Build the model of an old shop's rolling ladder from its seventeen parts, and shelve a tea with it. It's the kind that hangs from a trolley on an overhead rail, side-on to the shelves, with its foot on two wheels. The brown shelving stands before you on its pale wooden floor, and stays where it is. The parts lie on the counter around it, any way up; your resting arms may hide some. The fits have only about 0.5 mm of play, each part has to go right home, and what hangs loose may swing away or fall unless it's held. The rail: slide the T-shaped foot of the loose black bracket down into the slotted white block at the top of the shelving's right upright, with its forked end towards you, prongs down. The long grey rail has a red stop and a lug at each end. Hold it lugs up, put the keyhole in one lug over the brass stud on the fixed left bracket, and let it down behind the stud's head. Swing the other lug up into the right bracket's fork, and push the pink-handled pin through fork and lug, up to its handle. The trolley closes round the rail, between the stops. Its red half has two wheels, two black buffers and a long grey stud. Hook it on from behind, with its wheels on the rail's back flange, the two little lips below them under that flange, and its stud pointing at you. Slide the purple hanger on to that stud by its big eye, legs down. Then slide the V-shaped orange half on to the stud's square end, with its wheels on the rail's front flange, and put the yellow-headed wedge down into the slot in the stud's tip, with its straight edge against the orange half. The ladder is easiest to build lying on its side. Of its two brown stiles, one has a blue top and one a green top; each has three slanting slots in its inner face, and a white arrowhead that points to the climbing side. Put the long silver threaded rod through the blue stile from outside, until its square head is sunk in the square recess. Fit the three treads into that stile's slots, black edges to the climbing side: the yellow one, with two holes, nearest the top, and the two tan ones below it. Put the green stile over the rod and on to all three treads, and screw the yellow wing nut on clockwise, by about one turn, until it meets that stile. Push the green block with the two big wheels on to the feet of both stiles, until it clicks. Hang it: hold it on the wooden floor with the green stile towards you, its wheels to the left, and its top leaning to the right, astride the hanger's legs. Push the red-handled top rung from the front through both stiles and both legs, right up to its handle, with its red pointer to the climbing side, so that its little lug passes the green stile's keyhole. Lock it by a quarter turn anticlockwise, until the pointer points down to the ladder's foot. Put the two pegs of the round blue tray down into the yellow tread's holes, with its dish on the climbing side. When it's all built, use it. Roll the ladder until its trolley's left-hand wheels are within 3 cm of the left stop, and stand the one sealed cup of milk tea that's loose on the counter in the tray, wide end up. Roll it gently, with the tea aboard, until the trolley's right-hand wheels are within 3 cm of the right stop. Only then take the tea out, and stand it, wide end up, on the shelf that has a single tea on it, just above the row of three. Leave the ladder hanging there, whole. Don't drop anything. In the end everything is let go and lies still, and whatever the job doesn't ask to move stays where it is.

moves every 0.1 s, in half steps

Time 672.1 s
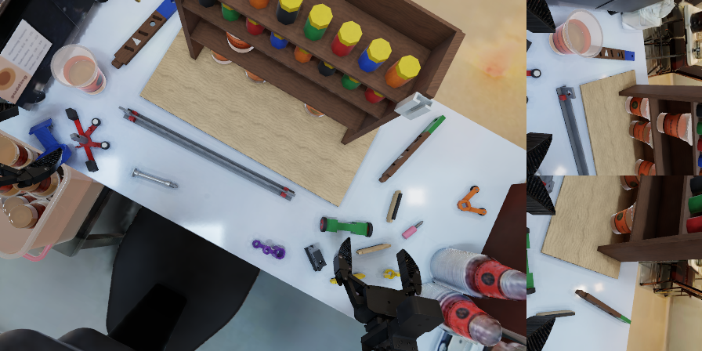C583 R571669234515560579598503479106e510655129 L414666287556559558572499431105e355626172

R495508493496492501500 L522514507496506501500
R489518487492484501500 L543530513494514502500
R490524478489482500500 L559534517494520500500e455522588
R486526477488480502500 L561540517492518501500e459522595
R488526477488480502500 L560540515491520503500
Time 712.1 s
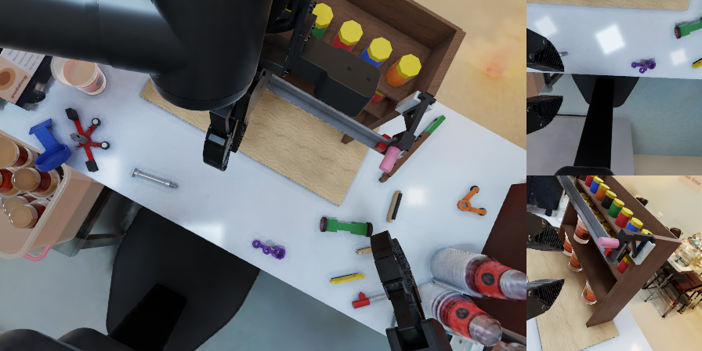C583 R555622238492550586562570465032e545639125 L496618266486587453459451423028e431552276

R501504496 L495504498e500490494
L496502506
L496502506
L496502506
L496502506
L498502505
L498502505
L497502503
L495502504
L495502504
L498502505
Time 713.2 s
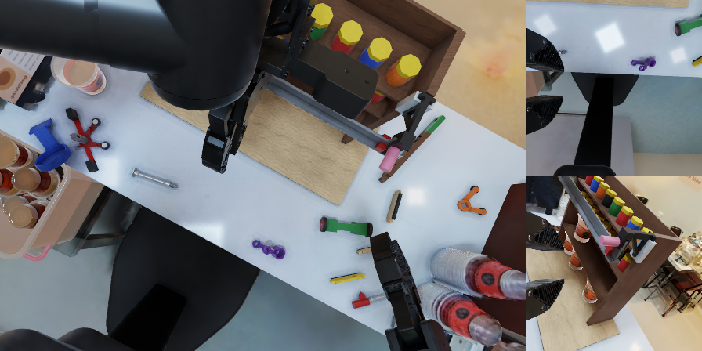C583 R555623237492550586562570465032e544639124 L496619266486587453459451423028e431552276

L498502505
L498502505
L497504503e501502502
L499510496498502501500e501508504
L502518487496506499500e505520509
L505526477493510498500e507530514
L508532468490512497500e508540516
L509536459488516496500e509550520
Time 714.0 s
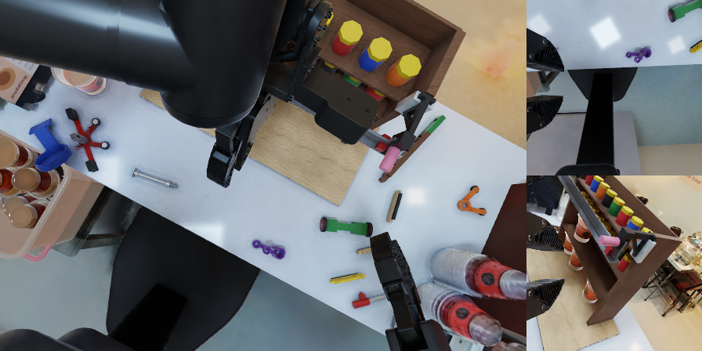C583 R555623237492550586562570465032e544639124 L498623261484585450453449428028e433556278

L512538451485518493500e508560523
L514538444481520490500e506568523
L515538440480520486500e505578521
L517534435479520482500e503586520
L521528433478518480500e502594516
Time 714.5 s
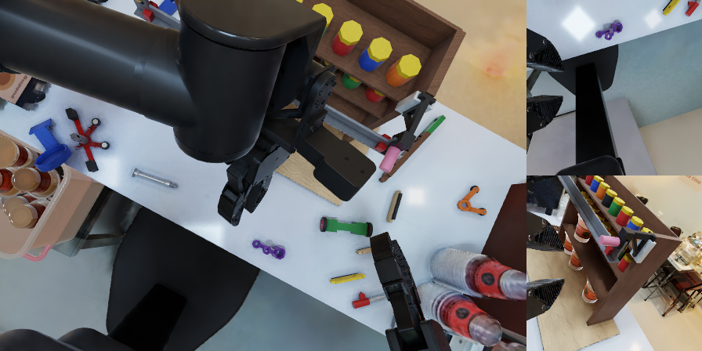C583 R555623237492550586562570465032e544639124 L503632245484579440432447448028e434577283

L523522433477516476500e500602511
L524514434475512473500e494608506
L524506443474508469500e487612500
L526500453473502467500e480616492
L528494465473496465500e475620483
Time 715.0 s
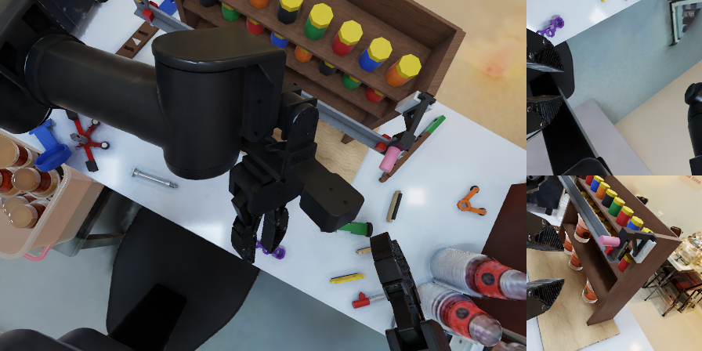C583 R555623237492550586562570465032e544639124 L510633231500568426415461464028e432604282

L527490480475490464500e470620475
L525490500475482464500e462620465
L521492518475476466500e457618456
L513500538479468469500e451614445
L505508556480462473500e444608437
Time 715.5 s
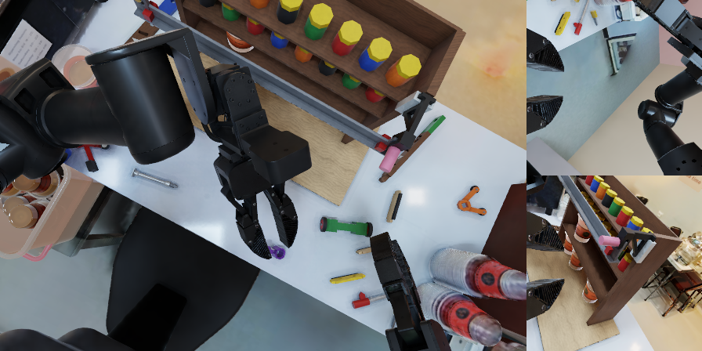C583 R555623237492550586562570465032e544639124 L516631235534548419414482452028e422632272

L494520574482456479500e439600428
L480536588484452484500e433592420
L462554596488448489500e428582411
L443570603490446497500e424572406
L424584603492444503500e423558402
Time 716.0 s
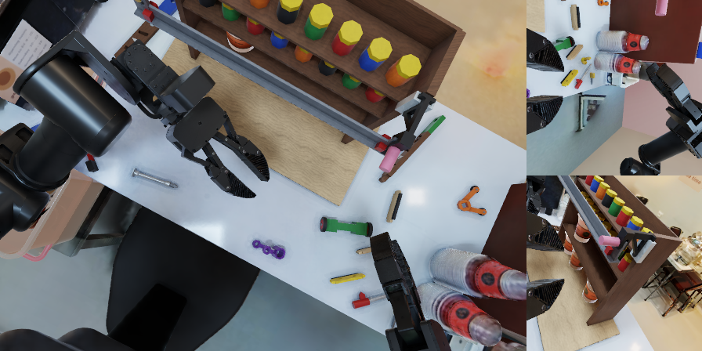C583 R555623237492550586562570465032e544639124 L508642260572535441442485420028e406653251

L404594600495444510500e420546399
L384604592497444516500e420534399
L367606579499448522500e422522398
L352608567501450527500e423510402
L342602551502454531500e426500405
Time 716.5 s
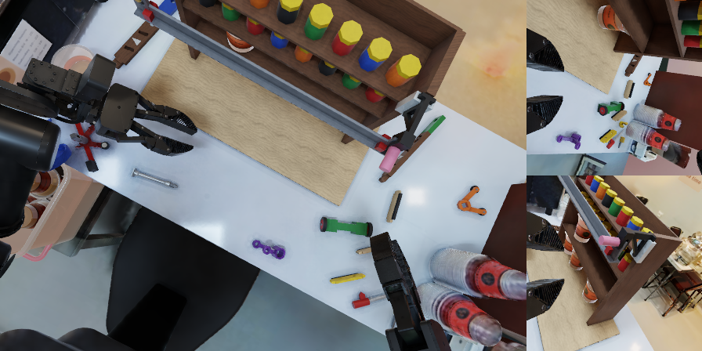C583 R555623237492550586562570465032e544639124 L476667282585550480488481403028e387660226

L333594538503458533500e429490408
L333580525504462535500e434482415
L333568514504466537500e439476422
L341554505504472537500e444472431
L351542498504476535500e450470437
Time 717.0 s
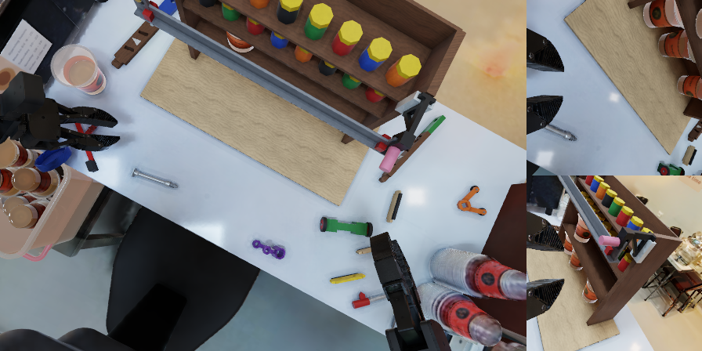C583 R555623237492550586562570465032e544639124 L435684288567574508524488404028e372655206

L366530492504480530500e457468443
L384520490504484528500e462470452
L401514490502486525500e468472463
L424508489502490518500e475476471
L444506490501494515500e482482479
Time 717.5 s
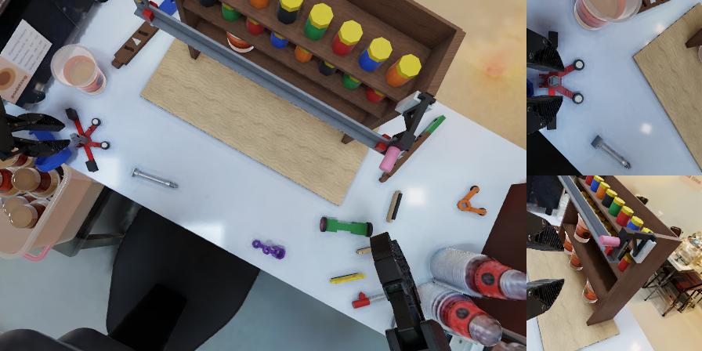C583 R555623237492550586562570465032e544639124 L409688286549585518537498407028e364649196

L468502494500498511500e490490491
L489502498e495496498
hold
hold
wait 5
L499496498499498498500
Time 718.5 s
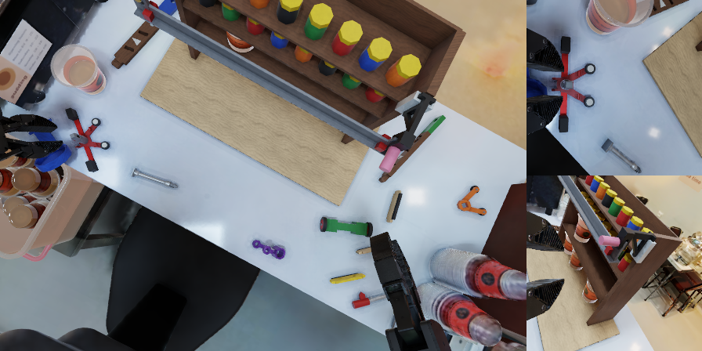C583 R555623237492550586562570465032e544639124 L406688286546587518538500407028e363648195

L499490496
L502498499e480486498
L505508502e475484502
L504512501
L506512500
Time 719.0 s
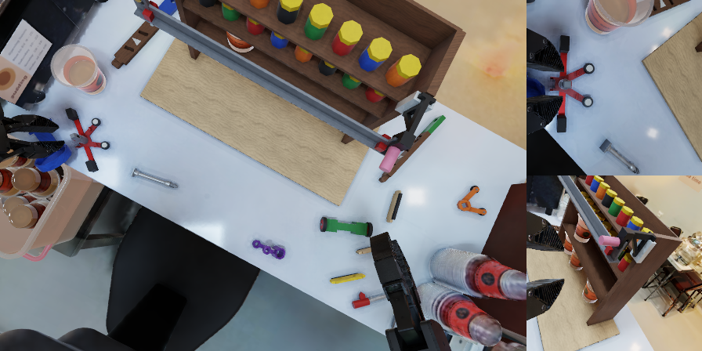C583 R555623237492550586562570465032e544639124 L407688286546587518539499408028e360646196

L506510500
L505508502e492494501
L506508504e490492501
L504508501
L504504499
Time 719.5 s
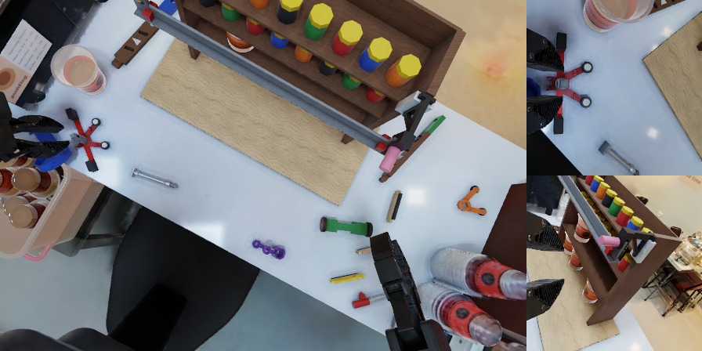C583 R555623237492550586562570465032e544639124 L408691286546587518538499408028e359646197

hold
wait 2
L508516504
L515530507
L522536507499502498500
L522536509
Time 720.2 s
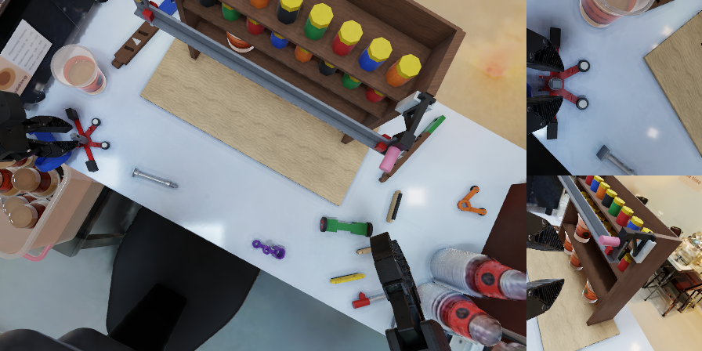C583 R555623237492550586562570465032e544639124 L411697287546587518538499408028e361647197

L517530507
L514522504
L508510504502502499472e495498504
L504502501502502499472e492496503
L499500498501500502482
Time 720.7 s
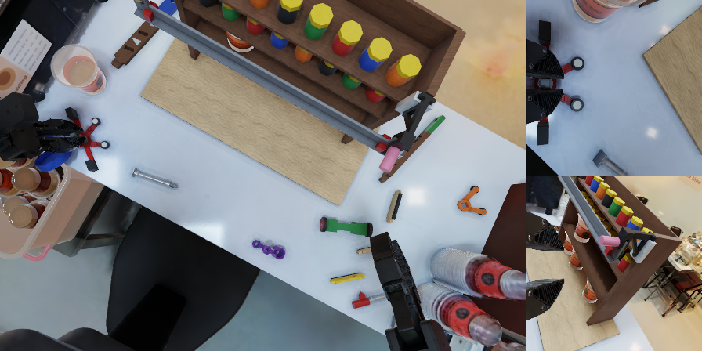C583 R555623237492550586562570465032e544639124 L413700288547586518537500407012e361648198

L499502498498500501490
L500502500500500500490
L500502500500500500490
L499490498
L499478498
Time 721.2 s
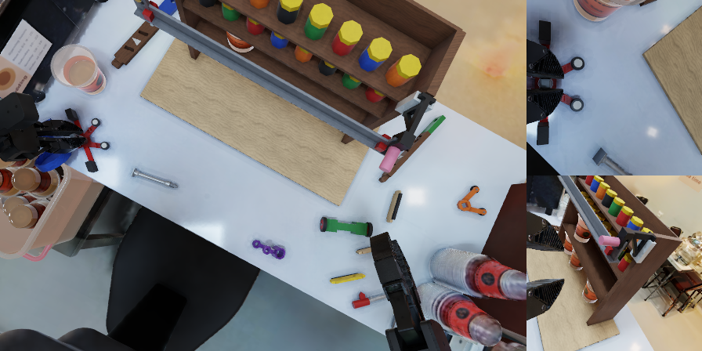C583 R555623237492550586562570465032e544639124 L414700288547587518538499407012e361647199

L499462503
L499454504
L500450506
L499450504
L499468504
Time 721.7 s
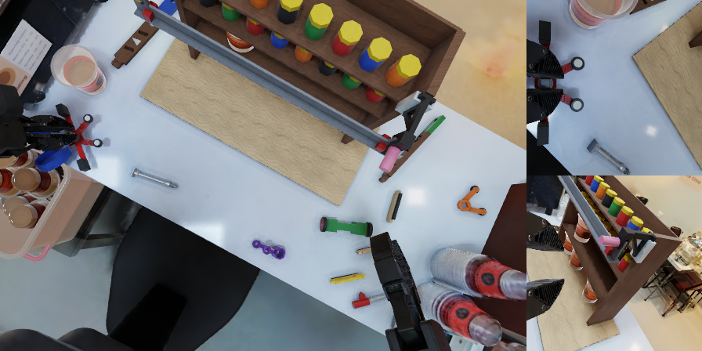C583 R555623237492550586562570465032e544639125 L413689288547587518538499407012e358646202

L499488504
hold
hold
R479516507499494498500 L520498495506504494490
R459532517499488496500 L540498488512506487490
R443538520497482497500 L551500478513506483490
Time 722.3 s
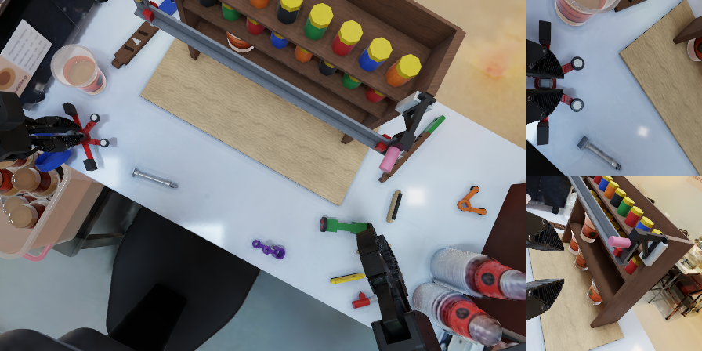C583 R550627239488551585565568468032e543640125 L419688287552582522535503406012e361647197

R440540521498480494500 L555500474512508481490
R440542521498482494500 L555500474512508481490
R462524511499488498500 L531500485507504489490e494484472
R463524509499488498500e498502501 L530500483509504490490e482476474
R453536510501484496500e493508505 L543494478514506486490
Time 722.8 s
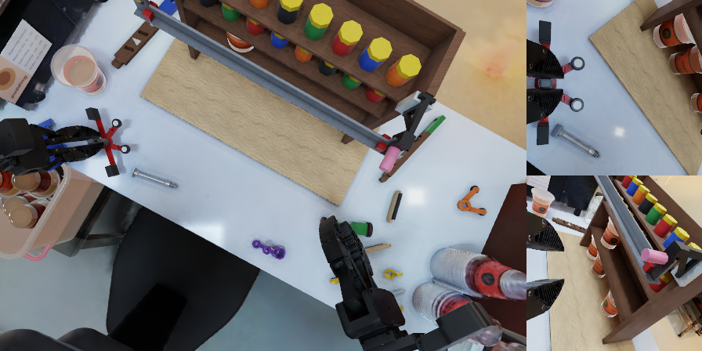C583 R539636243480553582572565476032e542643128 L430687283564572528530509405012e364645186

R438546509500480494500 L555496470512506481490
R460528508499488498500 L534498482509504488490e483476481
R460526506501486497500 L531496480509502488490e469468485
R451538505502480495505 L541492473514504485490
R442544504503478497505 L549492466512506481490
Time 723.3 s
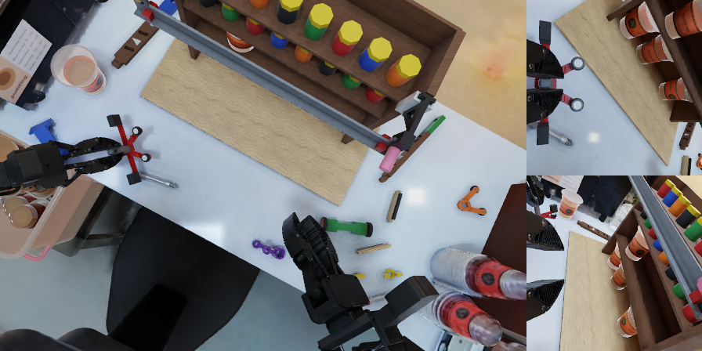C583 R526646244470554579578561488034e537647131 L441685278574558533529517406012e363639178

R465526502502488499500 L531498479506502487490e476476493
R465526497504486499500e485506495 L529496479508502487490e465472502
R454540495506480494500e475510496 L538490470512506485490
R444550490504478494500 L547490464512504481490
R462526494504486499500 L529494479508502487490e475482507
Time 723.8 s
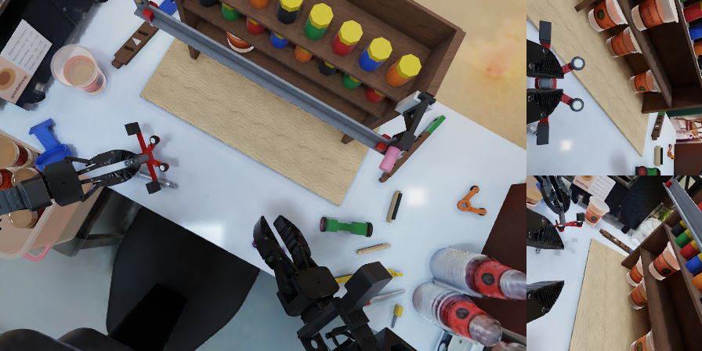C583 R515656243460552575581559503036e529652132 L451682272582543537530522407012e360634175

R466522493506486500505e464516506 L527494475506502487490e465480516
R457536486509480497505e454510489 L539484465513504483490
R450540479508478497500 L544484461512504479490
R448538472511476494500 L543482459513502476490e494500506
R443540465516472492500e521416374 L549474457518502472490e492504513
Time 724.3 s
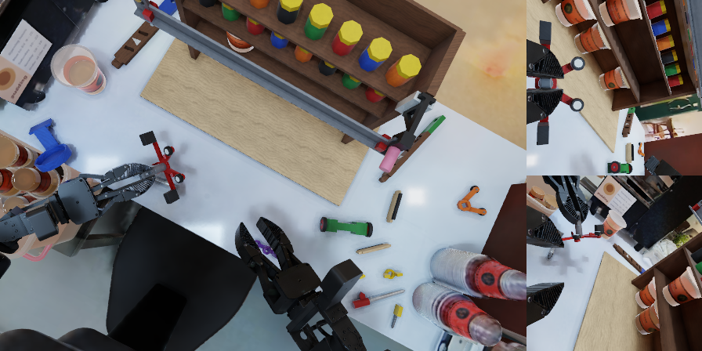C583 R507663241450546573582554522040e521651126 L460677265589522540533529410012e357633176

R447534464511476494500e532422398 L537486461510504481490
R449536458509478495500 L534482463510504480490
R463526468519480489500 L540470458515502471490
R466524470511484494500 L532482465510502480490e502516518
R471522472509488497500 L529482469509502482490e498516524
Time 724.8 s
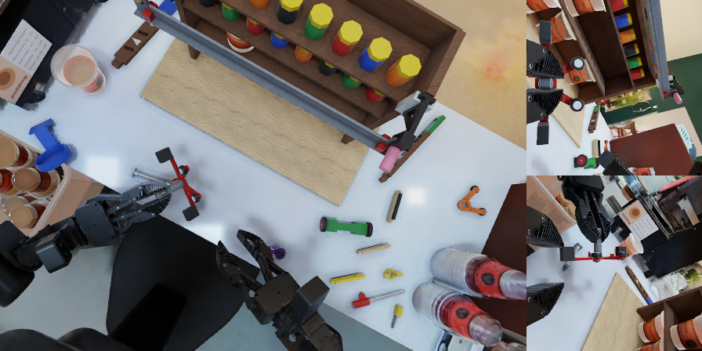C583 R498669234441541570580542543041e525635107 L469671256592501540537531413012e359636178

R481516477514488491500 L532474463512502479490
R478518474511488494500 L532478463510502480490
R484512484506492498500 L520486478506500487490e504516518
R485514499 L508494493e489506523
R485512512 L504498494
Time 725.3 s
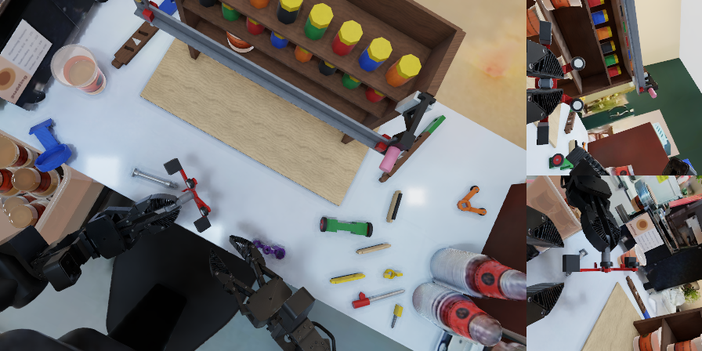C583 R494672231438539568579536550041e525631104 L473668250591488539541532414012e360639182

R486510515
R488508515
R491508512e513504508
R493506509e513502506 Le491500516
R494506506 Le489500517
